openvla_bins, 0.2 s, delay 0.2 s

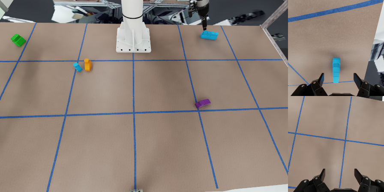R -798 -98 521, -6 50 87, -98 13 -14, 87. L 477 -550 949, 45 43 78, 13 -90 42, 88. Camera 703, 5 -41 -91

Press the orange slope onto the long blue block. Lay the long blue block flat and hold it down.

168 128 150 131 124 134 254 128 128 128 128 128 128 255
